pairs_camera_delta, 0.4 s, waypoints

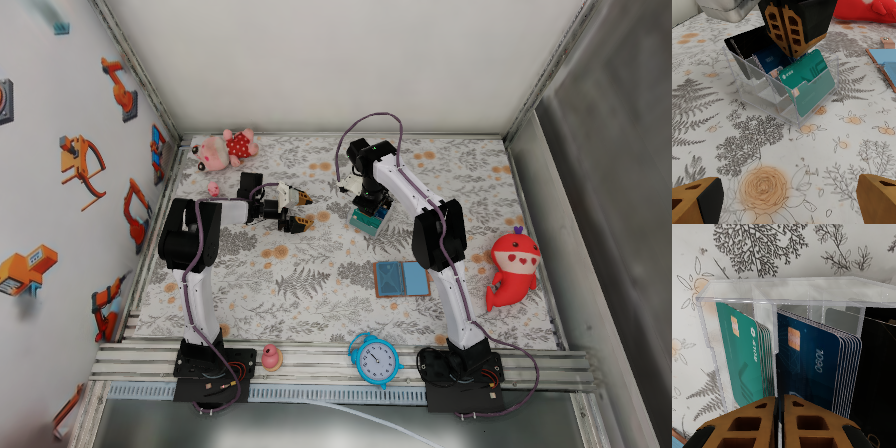R 99 -39 1027, 2 49 87, 56 -73 39, 1. L -79 -35 1030, 96 6 26, 8 86 -50, 66. Camera 946, -1 -48 -87

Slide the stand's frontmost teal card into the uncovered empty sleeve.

R: position x=-3 y=-5 z=-8 rotation rx=+1.3 ry=-0.3 rz=-0.2 grip=-1 | L: position x=+0 y=+0 z=+0 rotation rx=-0.1 ry=+0.2 rz=-0.1 grip=+1
